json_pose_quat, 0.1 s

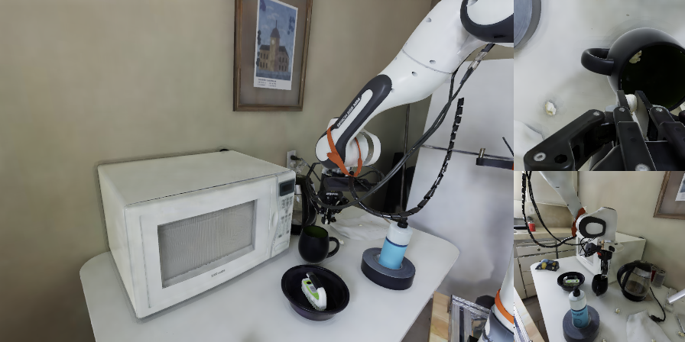R 455 -214 149, 3 0 -100, 72 70 2, 14. Camera 173 548 544, 59 -76 -28, -78 -62 4
{"arm": {"position": [0.455, -0.214, 0.149], "rotation": [0.011, 0.389, 0.921, 0.006], "gripper": 0.014}}

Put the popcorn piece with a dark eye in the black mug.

{"arm": {"position": [0.476, -0.181, 0.151], "rotation": [-0.003, 0.337, 0.941, 0.000], "gripper": 0.015}}
